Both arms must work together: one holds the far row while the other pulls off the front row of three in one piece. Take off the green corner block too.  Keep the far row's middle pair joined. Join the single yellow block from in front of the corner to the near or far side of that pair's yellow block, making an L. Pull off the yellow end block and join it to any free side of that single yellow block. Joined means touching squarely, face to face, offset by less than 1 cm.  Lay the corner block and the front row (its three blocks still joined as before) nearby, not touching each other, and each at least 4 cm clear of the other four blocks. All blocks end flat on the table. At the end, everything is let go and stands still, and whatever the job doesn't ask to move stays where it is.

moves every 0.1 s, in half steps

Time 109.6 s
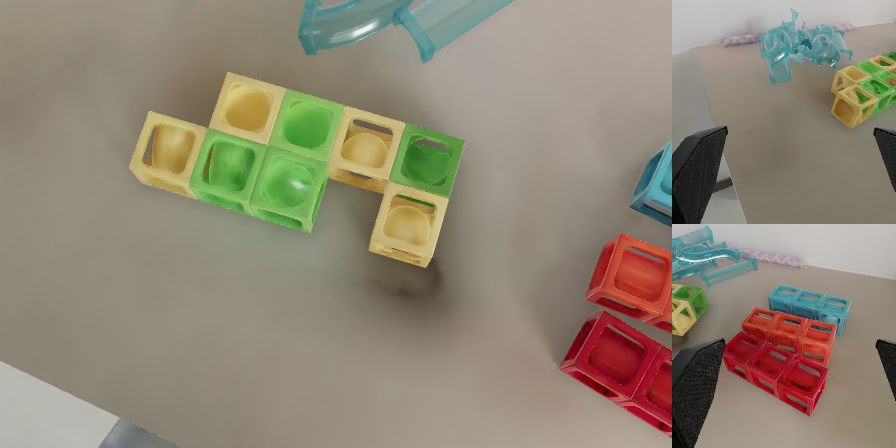C578 R564634236501526597600504498083e525637178 L421636294577527558561494421082e410628228

R472510529492484493500 L522508500499512512500
R443518557485468487500 L546516502497524521500
R422524578478456482500 L565520502497532530500
R417526580475454481500 L571520504497534530500e482470518
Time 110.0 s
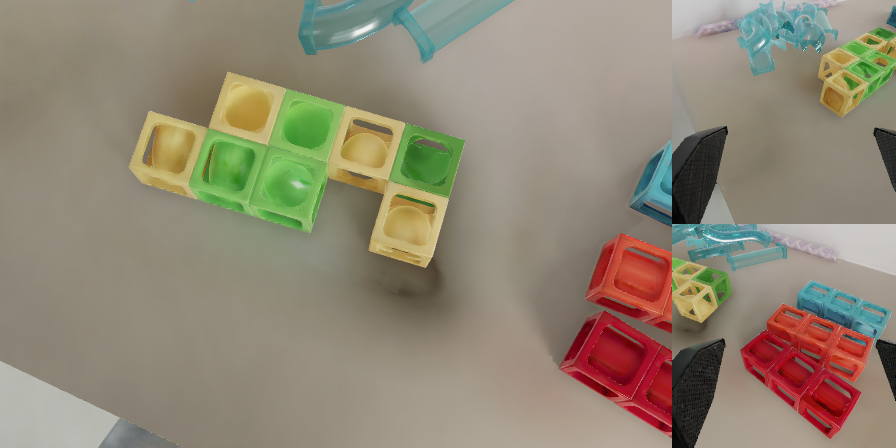C578 R555636245485535593599498516083e529637179 L428639294580537547551499414082e409626230

R415528581475454481494 L570522502497536530494e482464522
R414530579475454481494 L572522501497536530494
R416532579476456483494 L570522502498534528494
R417532576474456484500 L567522501497534530500
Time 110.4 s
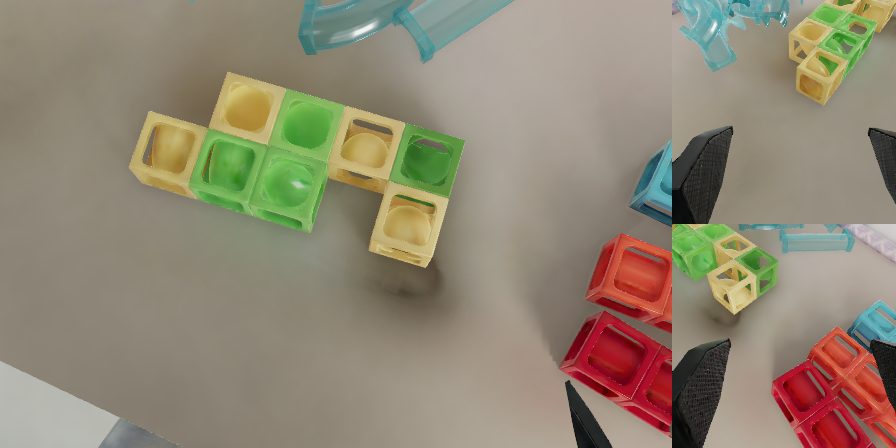C578 R540640260466549580589490544076e542635188 L440643294579554529531504405075e406620235

R417536576474456484500e581472594 L565524502495534531500
R419538572472456483500e571466610 L564524500495532531500
R420542570470458484495 L563524501497532530500
R417542567469458486495 L563524501494532529500
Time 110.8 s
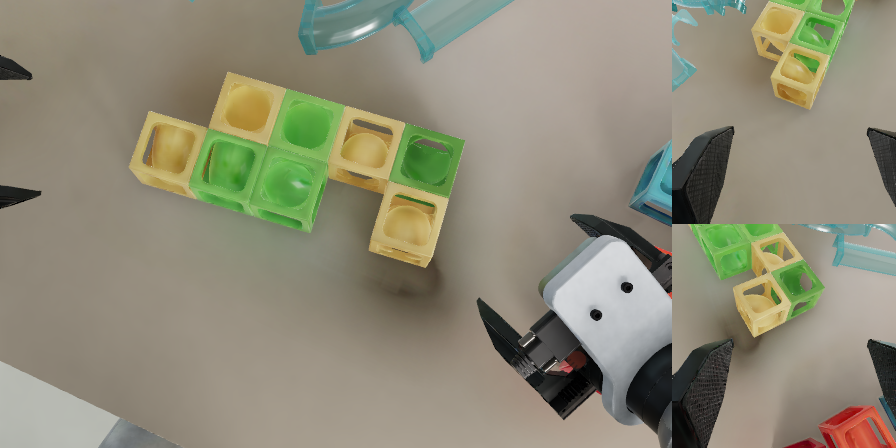C578 R528643273454561564575487565073e553631205 L450646295573567513512506401075e406616243

R421546567467458483495 L563526501494532529493e513456574
R425544570470458479500 L562528499493530532493
R428544571470458479500 L560530495492530530494
R432542571472460478500 L559534494490530529500
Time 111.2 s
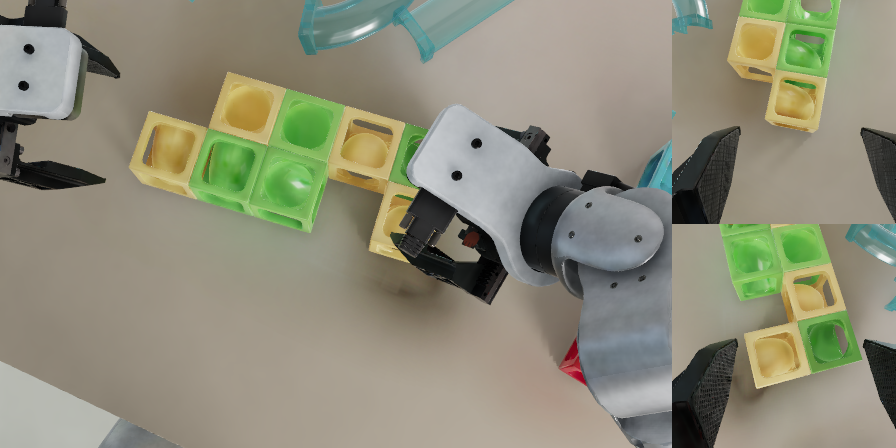C578 R511649287446576536550495587069e551623233 L464648296560580498487507401067e411609259

R436538575475460476495 L554542492487530533500
R437534577478458477495 L547548491487530537500
R471522554485476483500 L520538495491516531500
R498510528495490489500 L499524498496504520500
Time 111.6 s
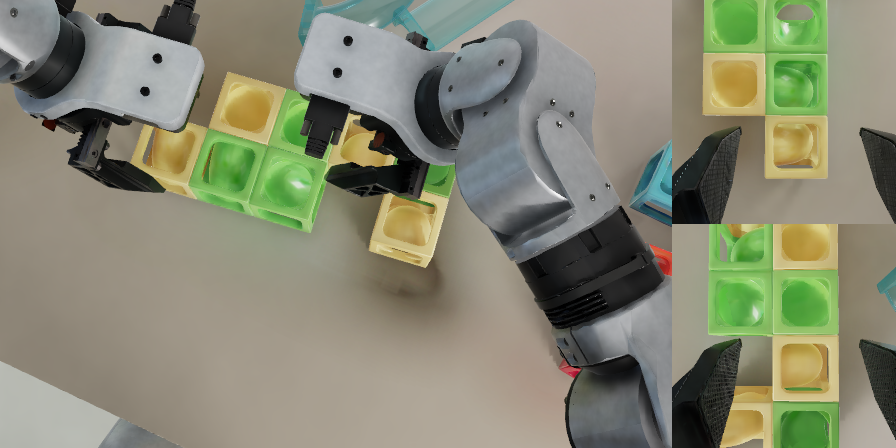C578 R500655297448584514530502595064e538616249 L473653295547587485471499404066e419613270

R512496512 L490508503499498507500
R500486509 L499496507
R498484510 L502494508
R498484510 L502494508
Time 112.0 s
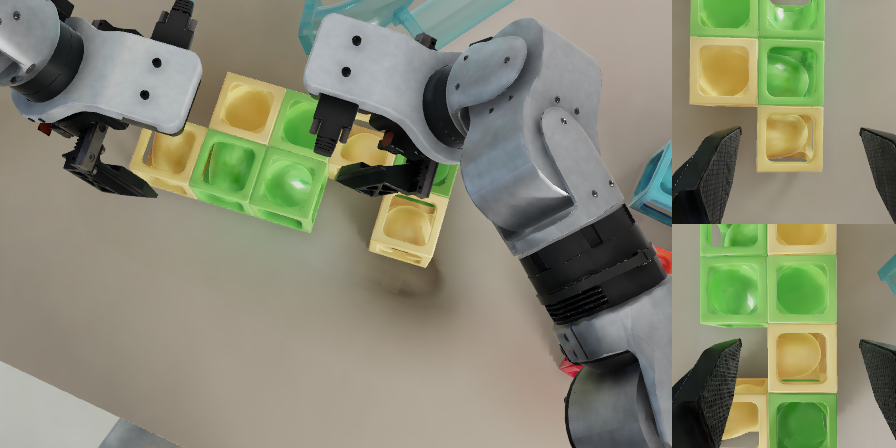C578 R502656297450585513530503595064e538616249 L471655295544588483472496404066e419613270

R498486510 L503494507
R498490505 L503494505
R498492505 L503494505
R499496503 L502498504
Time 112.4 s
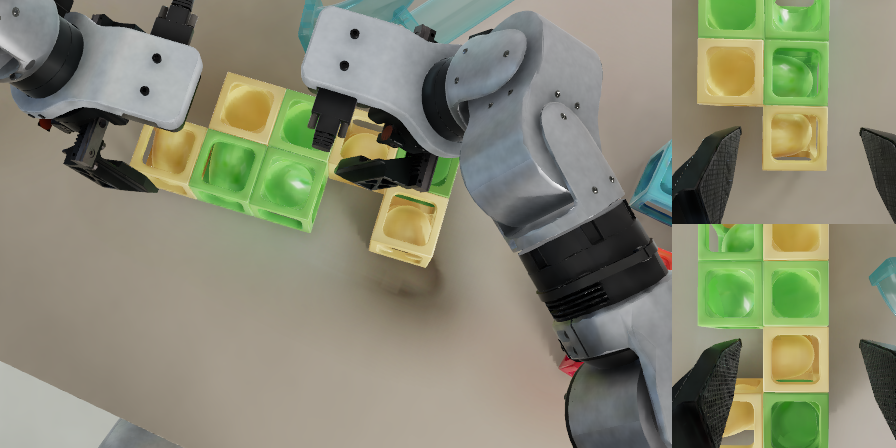C578 R502655298450585514530501595064e538615250 L472654295544588484472497404066e419613270

hold
hold
hold
R499522498 L504518498
R499546494 L506538499
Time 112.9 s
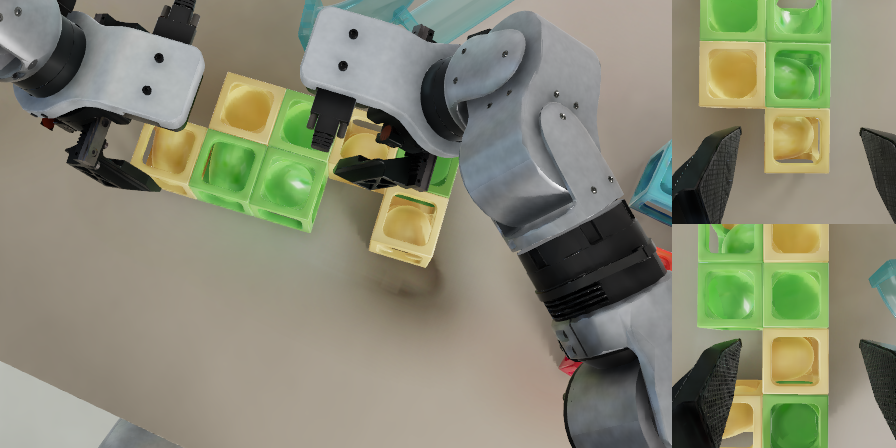C578 R502656298449585515529501596064e538616250 L472655295545588484471498404066e420614270

R499562494 L504556498
R501564497 L497564499
R500550500 L497552499
R502540499 L497540499
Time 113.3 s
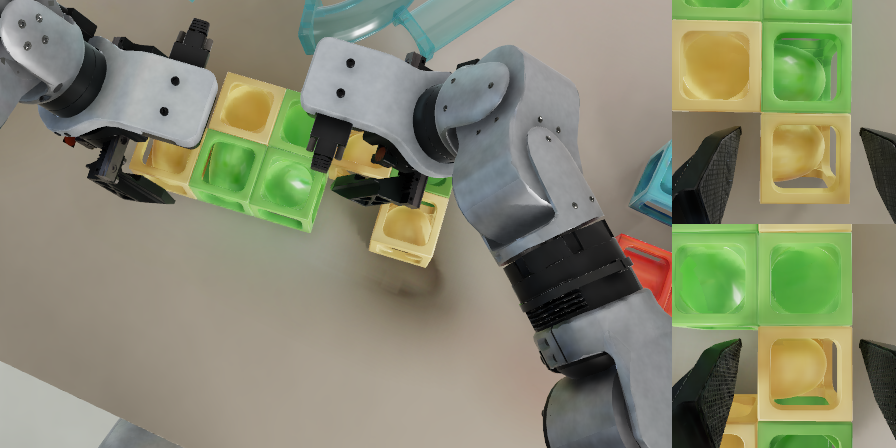C578 R501664298449585515530501596064e536620248 L473663295545588484471497404066e421618270

R497524499 L503524496
R491516500 L507514492
R487510502 L507508492
R487506502 L507504492
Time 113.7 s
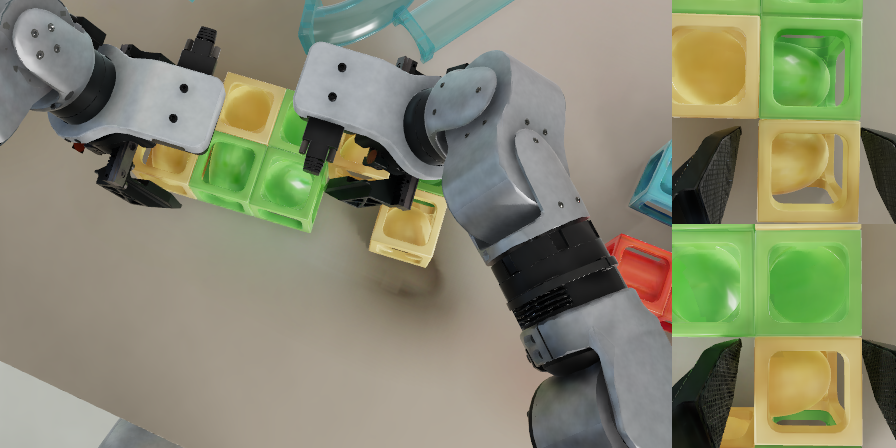C578 R500667298449585515530501595064e535621249 L474666295544588485472497404066e421619270

R487504502 L508502494
R486502502 L510502493
R484502503 L512502492
R482502504 L514502489
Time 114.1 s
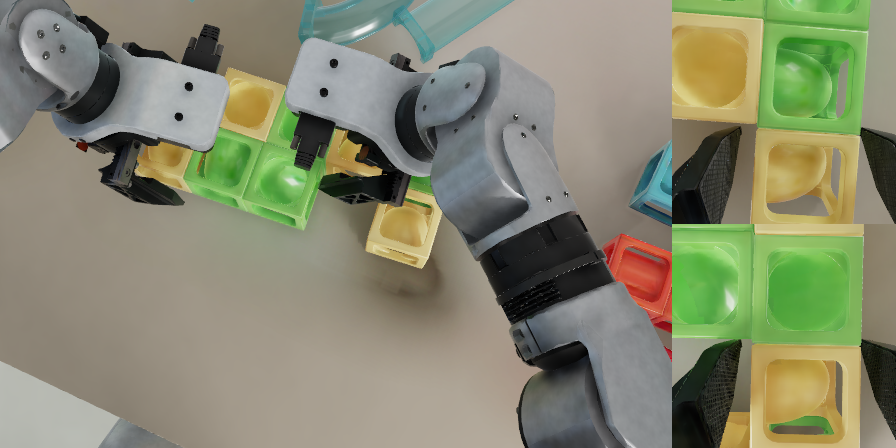C578 R499667299450586515531502595064e533621250 L474666296543589487474498403066e422619270

R479502503 L514500489
R479500503 L516500488499506498500
R483500502 L515500486499508498500
R487500500 L515500486498508496500
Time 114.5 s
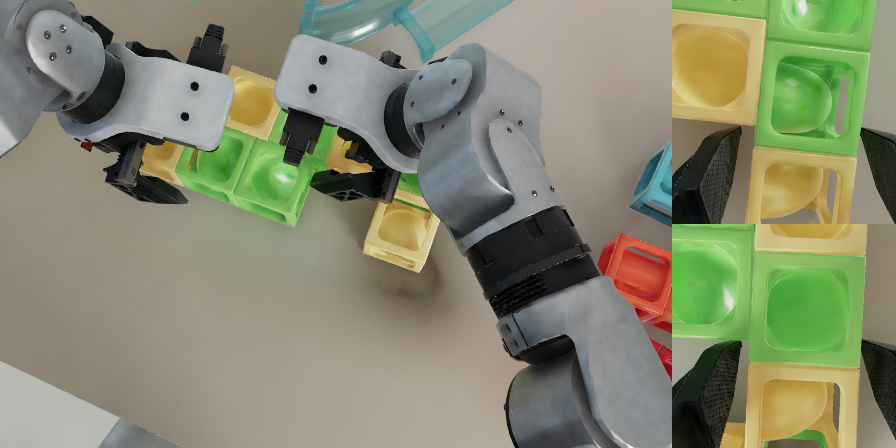C578 R497668299451586515531502595064e532621250 L474666296543590487474499403066e422620270

R489498501 L513498485498508496500
R489498501 L513498485498506496500
R488500499 L511498486496506497500
R491500500 L510500489496506497500
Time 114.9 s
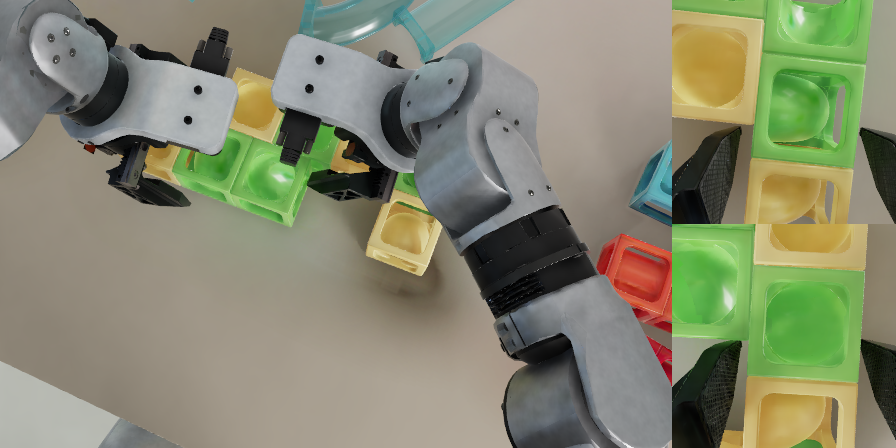C578 R497668299451586515531501595064e531621250 L475666296543589487473499404066e422620270

R493498499 L508500489496504497500
R493498499 L505500491
R493498499 L504500494
L503500496
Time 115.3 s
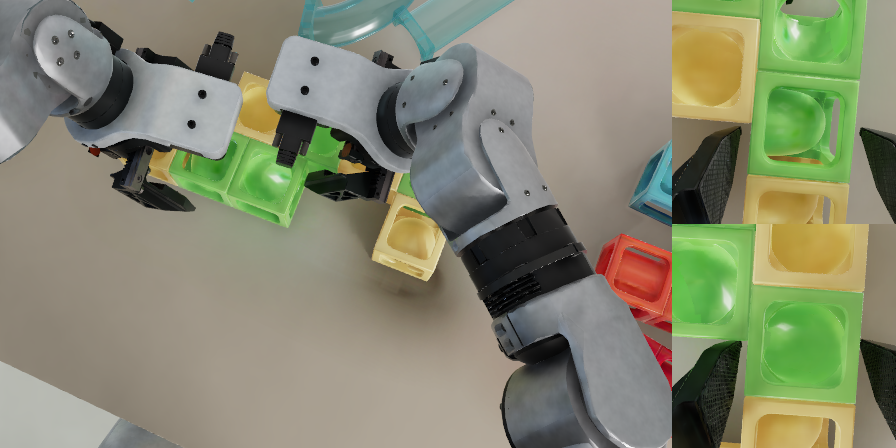C578 R496668299451586515530501595064e531621250 L476666295544589485472498404066e423620270

hold
hold
hold
L496500502
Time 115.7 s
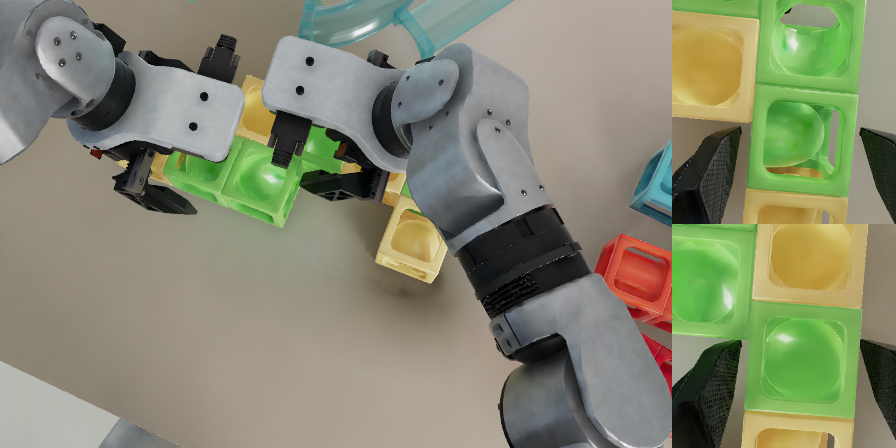C578 R495667299450585515529501596064e531621250 L476666294544589484471497404066e423620271

L497500504
L497500504
L497502504
L497502504
L497502504
L496502502
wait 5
R506500499500508500500 L497500504501508502500
R510500497500516500500 L494498505500518500500
R507500497498514501460 L495498504500516500460
R503500496498508501460 L499500503502508499460
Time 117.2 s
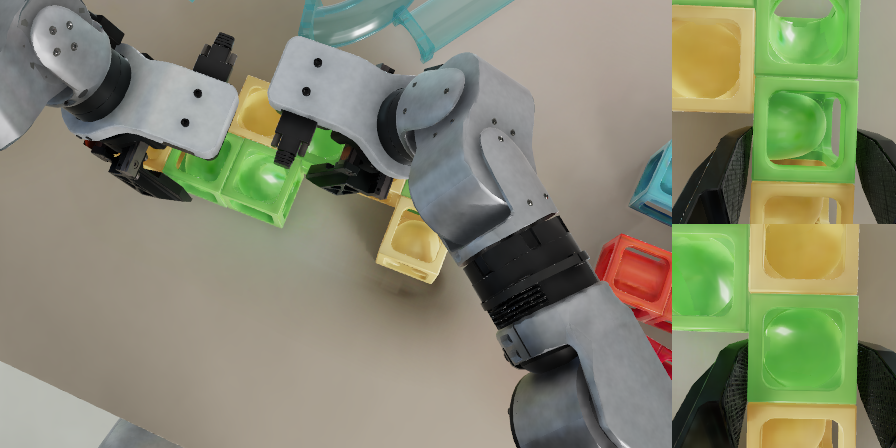C578 R497667299451586518535501594048e532622250 L475666295543588482465497406049e423620271

R500500500499502503460 L503500501502504499460
R500502500501500502460 L504500498500502500460
R500500500501500502460 L504500498500502500460
R500502500500502500460 L504500498500502500460
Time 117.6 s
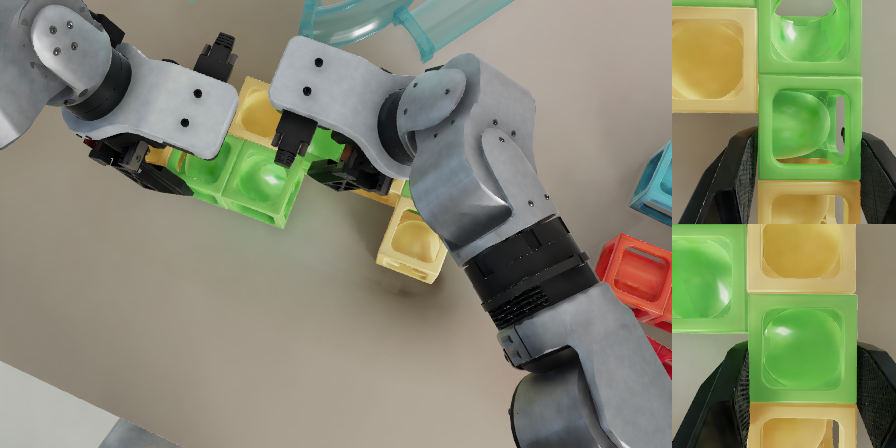C578 R497667299451585518535501593045e533622249 L475666295543589482465498406045e423620271

R500502500500500500490 L495498494
L486498489
R501500502500496500490 L466496476
R504502503 L449492469
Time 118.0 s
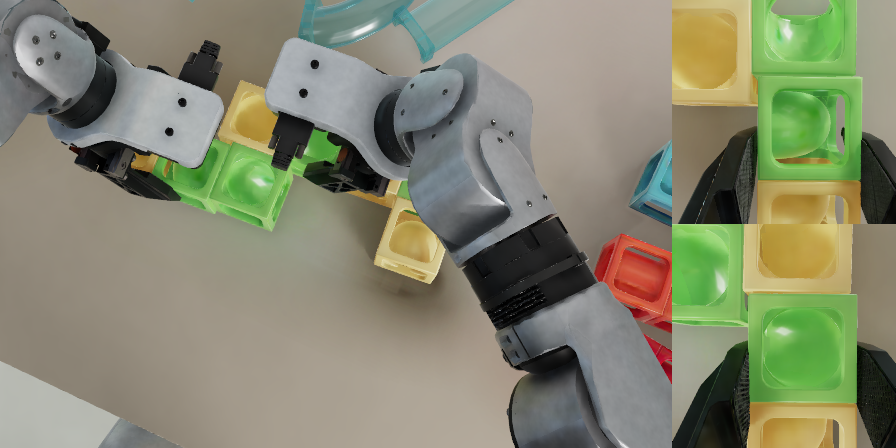C578 R496667299450585517534501594045e532622250 L471666293542589483464499407045e420618269

R507502505499498498490 L441494460
R506502504 L443496461
R505502502499496498490 L462496472
R504502503 L477498480
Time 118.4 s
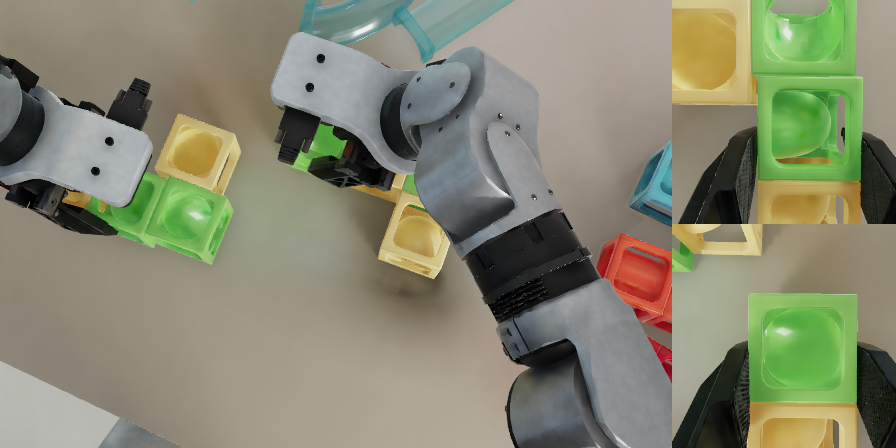C578 R496667300450585516533501594045e532621250 L461666287542589482464498407045e413612262

R503502501501496497516 L493498490500500496520
R501502502501498497516 L497498493499500498520
R500502500499498498514 L500498496499500498517
hold
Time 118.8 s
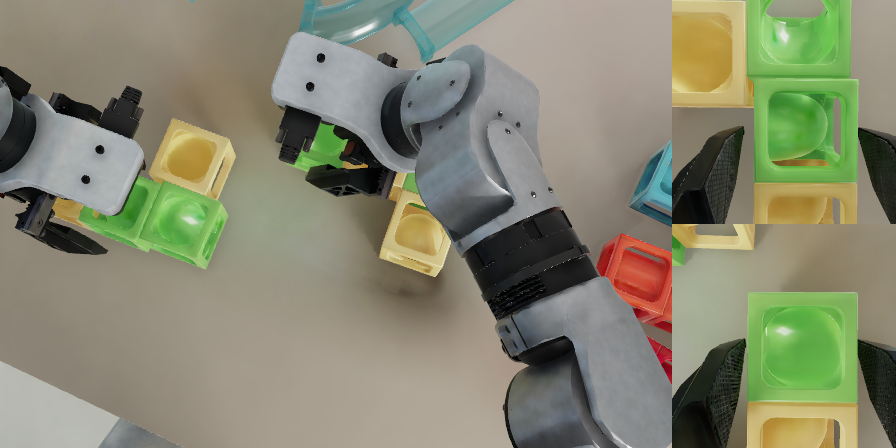C578 R497667300450585516533502594059e532621250 L461666286542589482464498407063e412611261

hold
hold
hold
R500470500 L500470500
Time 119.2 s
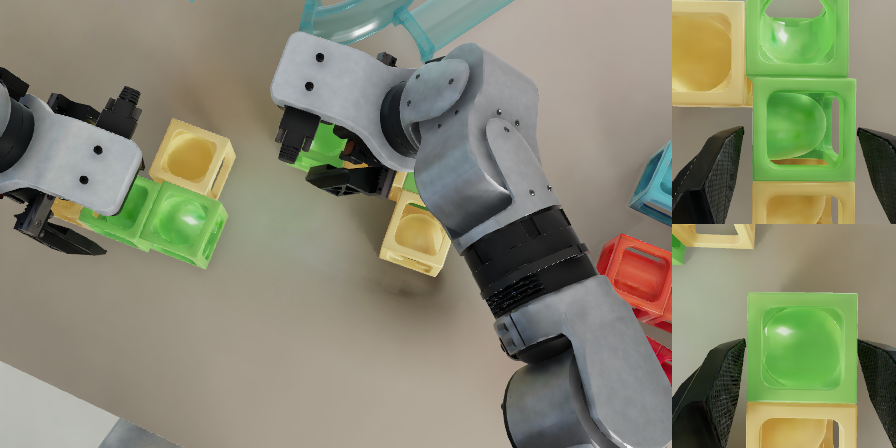C578 R497667300450585515532502595059e532620250 L461665286543589482464498407063e412610261

R500442500 L500440500
R513428496 L516428510499498498500
R526432490500500504500 L535434517495498494500
R556456477500502509500 L561462535492498488500
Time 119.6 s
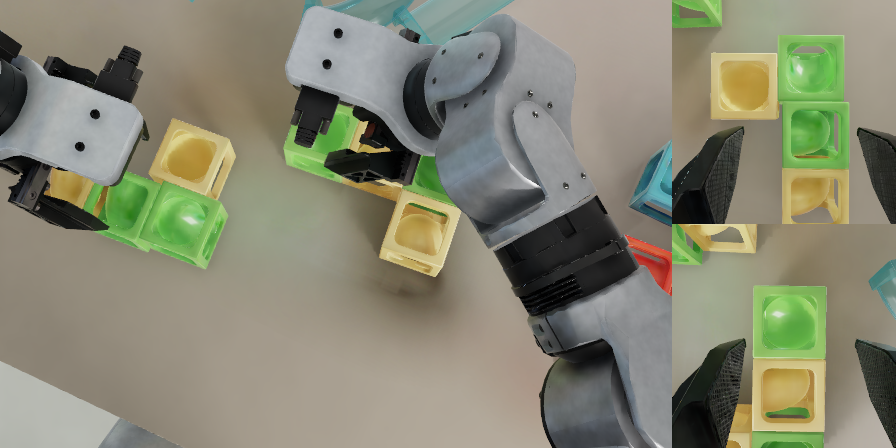C578 R502657299452586516532500595059e537616250 L466654289546587482463500407063e414608264

R569476469501498511500 L568488545490496489500
R585490465503500510500 L570508553491494491500
R582492467503496512500 L565512555491492495500
R584490468503498512500 L569512555492494493500
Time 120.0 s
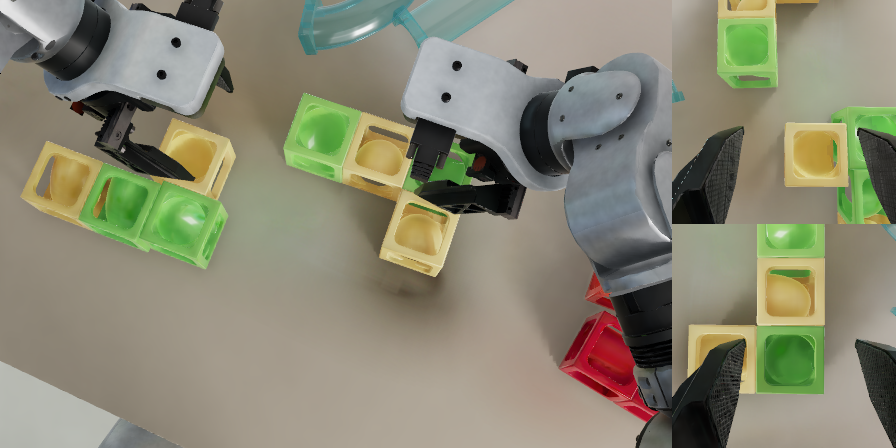C578 R518656293449584517533501595059e547617242 L480652297554581479464499407063e424616273

R583490469504496513500 L569508560494494492500
R553492481503498510500 L540508541496494495500e547500528
R519494493502498508500 L513504523e520492515
R500494500 L498504505
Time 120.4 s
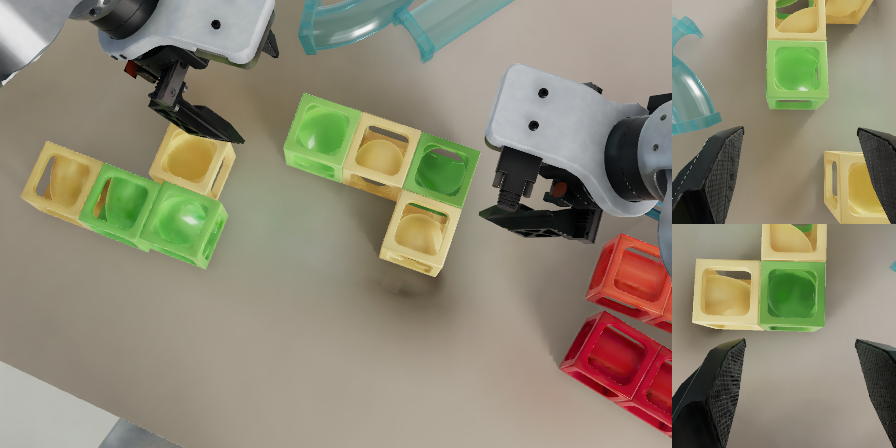C578 R527655290446583517531501595059e551616237 L486654303557579478467497406063e431618277

R498496501 L505498502
R498494501 L505496502
R498494501 L505494502
L505496502
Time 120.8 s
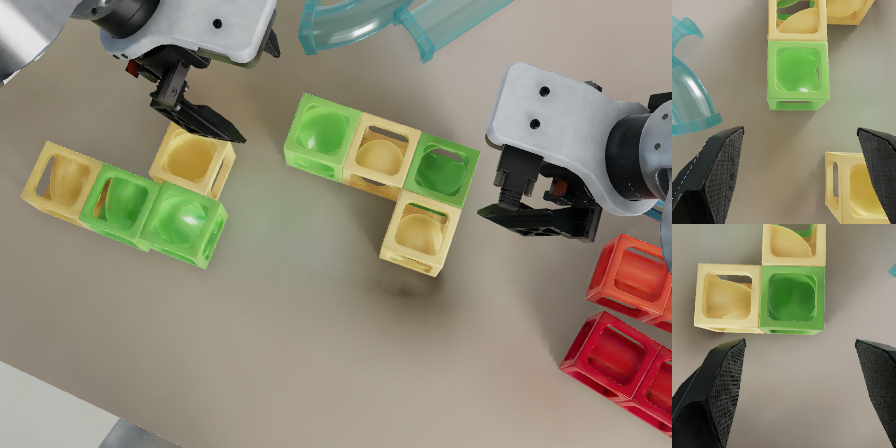C578 R526655290445582517531501595059e551616237 L487654304557579478467497406063e432618277

L503496501
hold
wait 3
L522502491
L543506484
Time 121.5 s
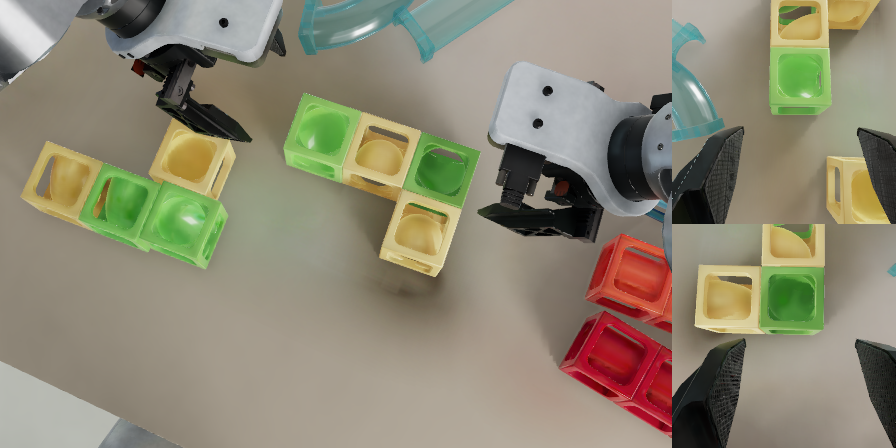C578 R526654290445581517532501595059e552616237 L489653303557579478467498406063e433618278

L558508478501498502500
L559510476
R500524496502502499500 L537528484
R498546492502504499500 L514546493
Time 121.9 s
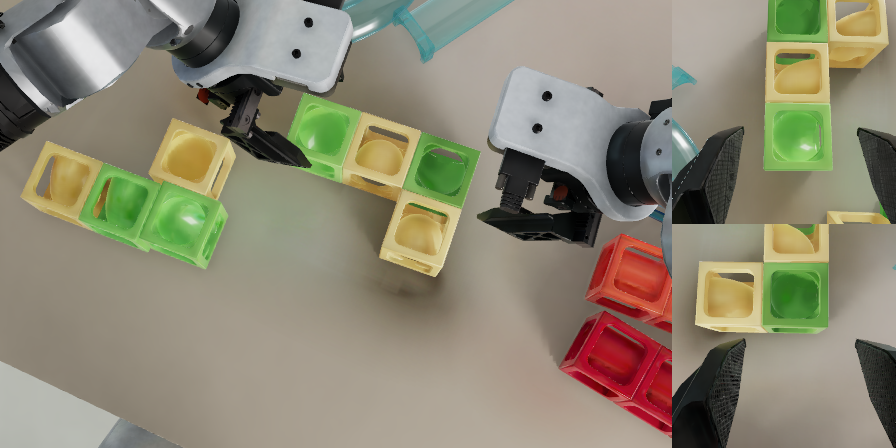C578 R526657289444581517533503594059e551617236 L498656299557579478467497406063e437620279

R498558496e498518492 L500558500
R499558503e491516500 L498564501
R498550501 L498552501
R498538501 L498540501
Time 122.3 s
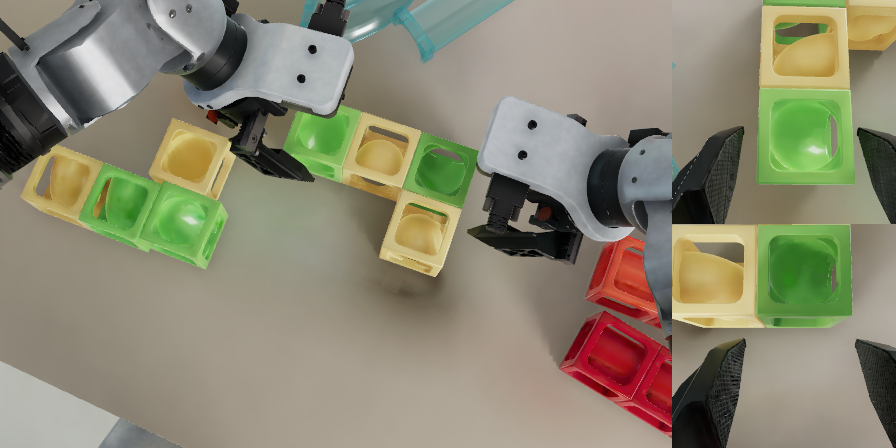C578 R526666289444581519534501594059e551621235 L498665299557579478468497405063e438624278

R498522501 L496524502501500502460
R494512501 L497514499500500500460
R492506502 L497508499500500500460
R492506502 L498508496499500503460
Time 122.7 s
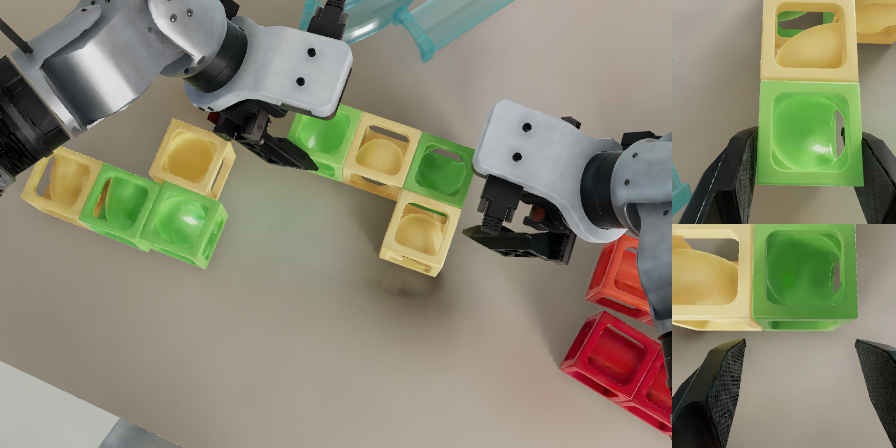C578 R525667289444581519534502594059e550621236 L498666300558579479467498405045e439625277

R484506503 L498508496499500503460
R477504507 L498508496499500503460
R471502509 L498508496
R472500511 L498508496
